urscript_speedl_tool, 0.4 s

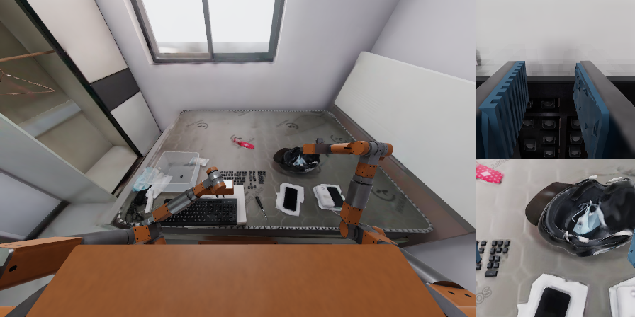R 393 490 527, 0 69 72, 100 2 -1, 88. L -102 705 373, 0 99 17, 100 0 1, 26. Base. Camera 877, 0 73 69, 100 0 0

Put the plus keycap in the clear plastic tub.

speedl(in_tool([0.000, 0.000, 0.000, 0.00, 0.00, 0.00]), a=5) # right
rq_move(0) # right
speedl(in_tool([-0.170, 0.183, -0.057, 0.00, 0.03, -0.02]), a=5) # left
rq_move(181) # left
set_base([0.000, 0.000, 0.000])
